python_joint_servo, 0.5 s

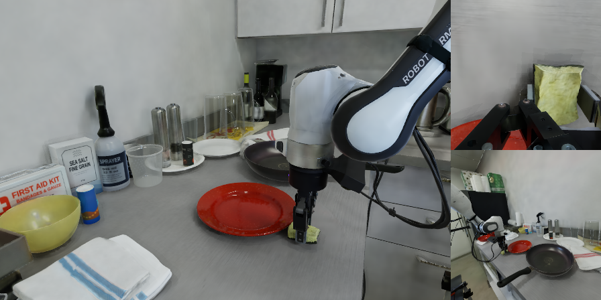R joints 25 17 -16 -132 6 148 3, 522 82 23, -1 -1 -100, -5 100 -1, 47. Camera 422 594 387, 47 -82 -33, -87 -49 -2
arm.servo_j([0.436, 0.296, -0.271, -2.295, 0.096, 2.574, 0.053])
arm.gripper.move(0.047)

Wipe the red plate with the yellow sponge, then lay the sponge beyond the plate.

arm.servo_j([0.420, 0.293, -0.301, -2.088, 0.092, 2.370, 0.031])
arm.gripper.move(0.008)
